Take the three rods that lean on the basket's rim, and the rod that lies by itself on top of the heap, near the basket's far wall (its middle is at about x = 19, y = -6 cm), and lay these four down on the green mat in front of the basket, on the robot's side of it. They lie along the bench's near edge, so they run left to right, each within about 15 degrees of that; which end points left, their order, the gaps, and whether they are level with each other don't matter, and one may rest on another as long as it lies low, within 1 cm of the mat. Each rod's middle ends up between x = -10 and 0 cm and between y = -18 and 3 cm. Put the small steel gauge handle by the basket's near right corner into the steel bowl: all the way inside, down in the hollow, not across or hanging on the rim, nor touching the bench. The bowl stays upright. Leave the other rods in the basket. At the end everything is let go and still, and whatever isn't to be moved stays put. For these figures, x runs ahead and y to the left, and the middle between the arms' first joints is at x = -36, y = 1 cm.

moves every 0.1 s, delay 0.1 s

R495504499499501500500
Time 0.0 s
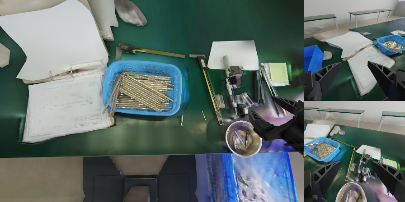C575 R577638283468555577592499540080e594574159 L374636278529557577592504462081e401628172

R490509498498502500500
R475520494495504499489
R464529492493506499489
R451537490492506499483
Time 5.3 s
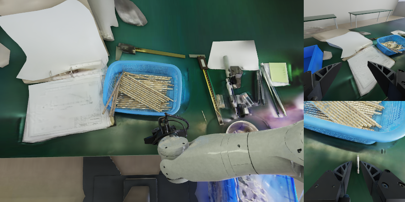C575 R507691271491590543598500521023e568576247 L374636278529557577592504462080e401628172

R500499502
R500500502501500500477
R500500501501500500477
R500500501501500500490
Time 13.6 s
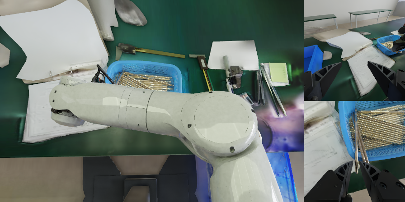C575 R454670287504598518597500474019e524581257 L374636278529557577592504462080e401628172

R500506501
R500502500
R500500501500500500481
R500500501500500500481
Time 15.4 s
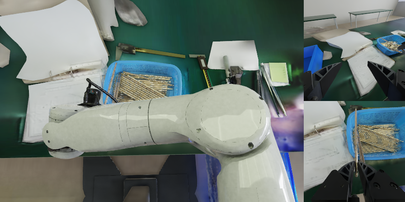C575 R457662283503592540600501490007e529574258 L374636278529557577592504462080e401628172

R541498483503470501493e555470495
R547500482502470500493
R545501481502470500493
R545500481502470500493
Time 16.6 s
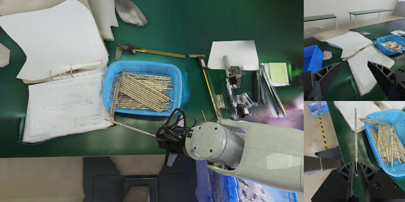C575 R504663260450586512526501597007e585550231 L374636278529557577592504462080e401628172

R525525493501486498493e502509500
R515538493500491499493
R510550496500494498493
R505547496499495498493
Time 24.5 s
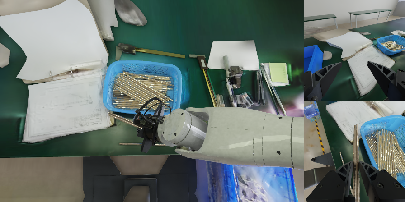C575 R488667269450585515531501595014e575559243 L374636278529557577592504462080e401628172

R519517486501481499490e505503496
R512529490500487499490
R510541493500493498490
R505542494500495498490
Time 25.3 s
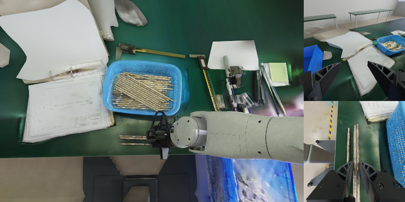C575 R496690263450587501502500600014e570568246 L374636278529557577592504462080e401628172

hold
hold
hold
hold
R499499501500499500514
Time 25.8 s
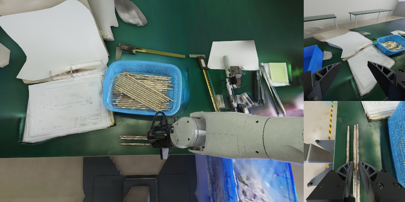C575 R496691263450587501502500600014e570569247 L374636278529557577592504462080e401628172

R499500500500499500510
R500500501500500500506
hold
hold
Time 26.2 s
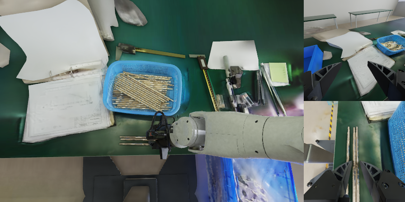C575 R496691263450587501501500600023e570569247 L374636278529557577592504462080e401628172

hold
R500494500
R500488500
R500472501500501500500
R500460501500503499500
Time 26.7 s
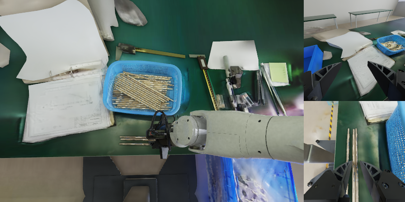C575 R496687263451587501501500600023e571566246 L374636278529557577592504462080e401628172

R499456505501504499500
R498457506500504499500
R498465518500504499500
R497473528501504499500
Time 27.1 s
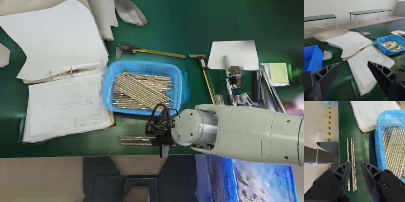C575 R496671265453588503507500600023e575556242 L374636278529557577592504462080e401628172

R498485545501505498500
R496492557501504498500
R496497564502505497500
R496500563501506497500
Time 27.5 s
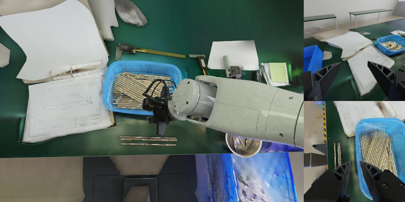C575 R495665285455589507514499599023e570554246 L374636278529557577592504462080e401628172

R496502563500505497500
R497505564501505497500
R497514555501506497500e468526516
R497523546501506497500e467532514
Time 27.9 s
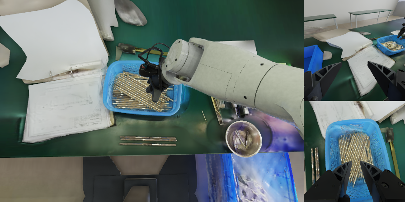C575 R494666310460591511522498598023e557559253 L374636278529557577592504462080e401628172

R497532533500505498500
R498536523500504498500
R499529513500503498500
R499519506
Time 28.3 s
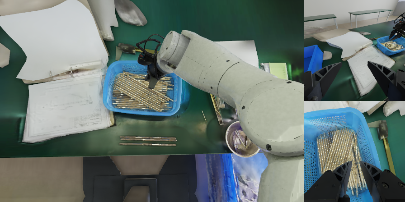C575 R494678323464592514528497596023e546571257 L374636278529557577592504462080e401628172

R500509502
R500504500
hold
hold
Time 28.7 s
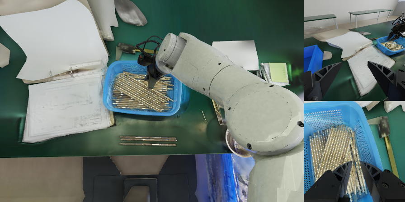C575 R493681324464592514529496596023e542575257 L374636278529557577592504462080e401628172

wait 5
R501502499
R501505499
R501505499
R501505499500500500495
R501505499501500500495
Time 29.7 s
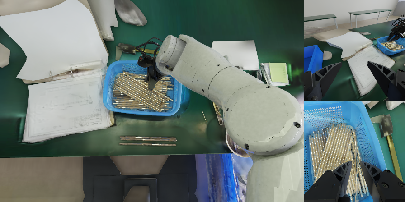C575 R493683323464592514529497596022e542576257 L374636278529557577592504462080e401628172

R501507499
R501505499
R501505500
R500504500
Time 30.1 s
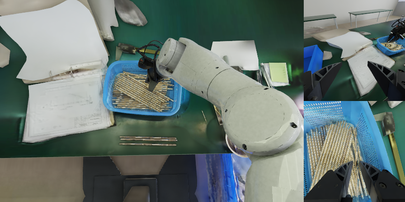C575 R494685323464592514529496596018e542577257 L374636278529557577592504462080e401628172

R500506499
R501504500
R501504500
R500504500
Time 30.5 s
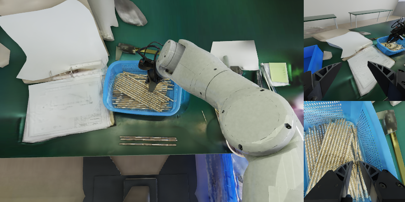C575 R494687323464592514529496596018e541579257 L374636278529557577592504462080e401628172

R500506500
R500506500
R500500500
R500500500
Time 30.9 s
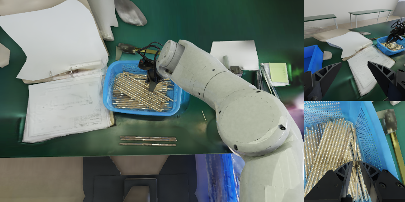C575 R494688323464592515529496596018e540580257 L374636278529557577592504462080e401628172

hold
hold
R500501500500500500481
R500502500500500500481
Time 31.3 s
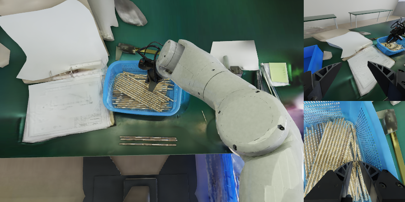C575 R493688324464592515529496596013e540580257 L374636278529557577592504462080e401628172

R501503499500500500493
R501502499500500500494
R501502499500500500494
R501502499500500500494
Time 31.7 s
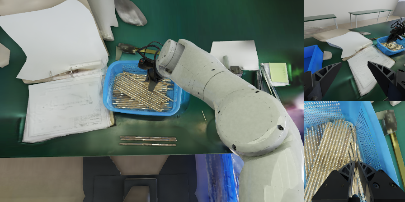C575 R493688324463592515529496596007e540580257 L374636278529557577592504462080e401628172

R501502499
R501502499
R501502499
R501502499
R501502499
R501502499
R501496498
R501489497
R501472494500498500494
R500457494500496500494
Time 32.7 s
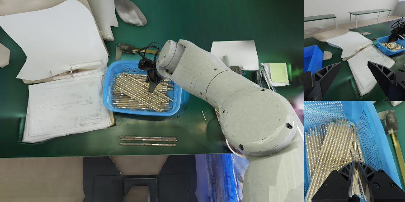C575 R494685322464592514528497596007e543577257 L374636278529557577592504462080e401628172

R500457488500495500494
R500463481500494500494
R501475464499494500494
R501482451499493500494
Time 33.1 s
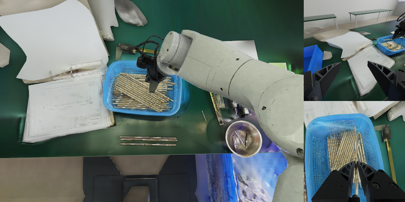C575 R493670315463592511521497598007e552563256 L374636278529557577592504462080e401628172

R501491438498492500494
R501495434499492500494
R501500432499492500494
R500501433498493500494
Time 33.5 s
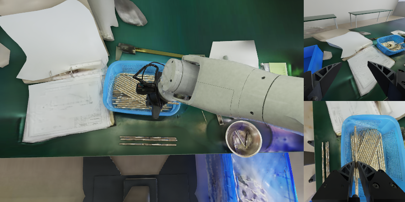C575 R494667291463593506510498599007e563556250 L374636278529557577592504462080e401628172

R500509447498494501494e518505490
R500517460499494501494e511512495
R501531476
R500540486
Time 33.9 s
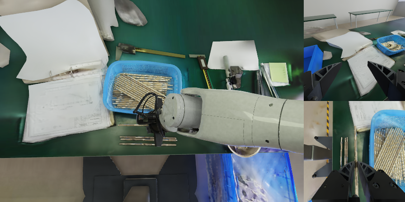C575 R494673271462592501501499600007e569558247 L374636278529557577592504462080e401628172

R501541495
R500538499
R500526501
R501515500
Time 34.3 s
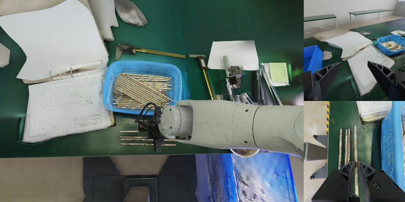C575 R494688269462592500501500600007e565567250 L374636278529557577592504462080e401628172

R500506502
R500502502
hold
hold
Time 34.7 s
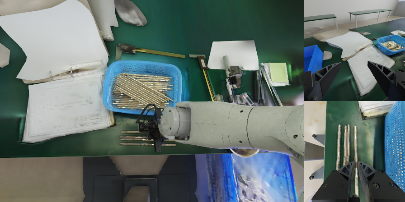C575 R494691269462593500501500600007e564569250 L374636278529557577592504462080e401628172

hold
R500500500500500500514
R500500500500500500510
R500500500500500500506
hold
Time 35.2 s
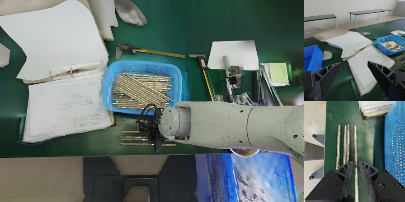C575 R494691269462593501501500600016e564569250 L374636278529557577592504462080e401628172

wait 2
R500492500
R500485500
R502467501
R504454500
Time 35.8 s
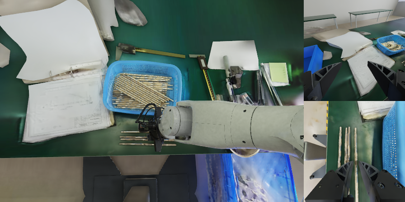C575 R494687269462593500501500600016e566566249 L374636278529557577592504462080e401628172

R514450501501501500513
R523453500501501500513
R541458498500500500532
R554461498500500501526
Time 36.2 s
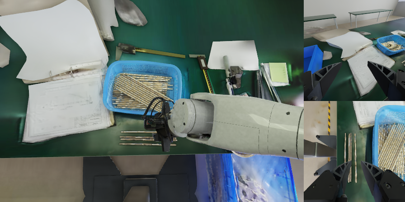C575 R502668268463593500500500600033e576554241 L374636278529557577592504462080e401628172

R555468498500502501534
R550473498500502501522
R534482498501501500518
R520488500501501500509e515505475
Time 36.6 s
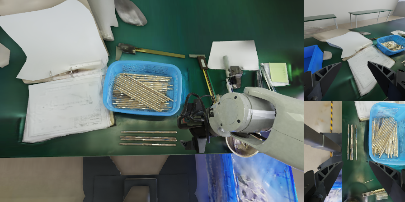C575 R523656267462593500501500600073e589547223 L374636278529557577592504462080e401628172

R508494498500500501505e508505487
R501497501
hold
hold
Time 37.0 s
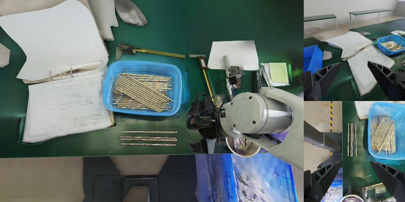C575 R527654267462593501501500600079e592548218 L374636278529557577592504462080e401628172

hold
hold
hold
hold
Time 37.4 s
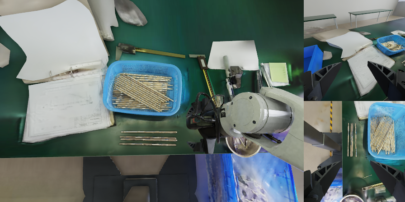C575 R527654267462593501501499600079e592548218 L374636278529557577592504462080e401628172

hold
hold
hold
hold
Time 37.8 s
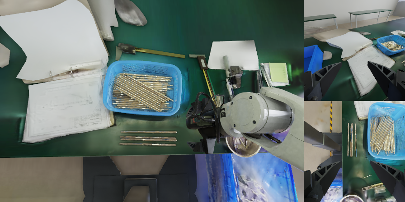C575 R527654267462592501501499600079e592548218 L374636278529557577592504462080e401628172

hold
hold
hold
hold
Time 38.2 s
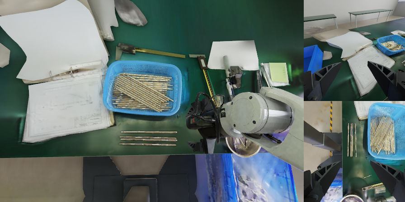C575 R527654267462592501501499600079e592548218 L374636278529557577592504462080e401628172

done
